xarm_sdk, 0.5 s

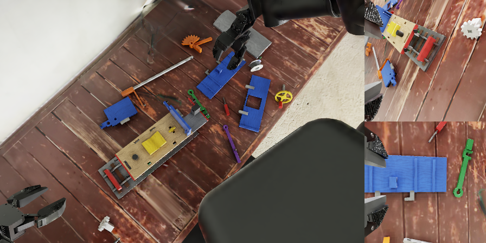R 381 -441 66, 1 29 -96, 100 -2 1, 48. L 455 311 207, -1 -67 -74, 92 29 -27, 69. Camera 180 48 953, 18 -20 -96, -75 -66 0
right.set_servo_cartesian([381.3, -441.2, 66.3, 179.5, -16.6, 89.0])
right.set_gripper_position(499)
left.set_servo_cartesian([455.0, 310.9, 207.3, -159.9, 37.9, 120.1])
left.set_gripper_position(716)

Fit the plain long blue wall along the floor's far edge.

right.set_servo_cartesian([383.6, -435.5, 50.7, 179.4, -16.7, 88.9])
right.set_gripper_position(493)
left.set_servo_cartesian([455.9, 311.4, 207.6, -159.8, 37.9, 120.2])
left.set_gripper_position(724)
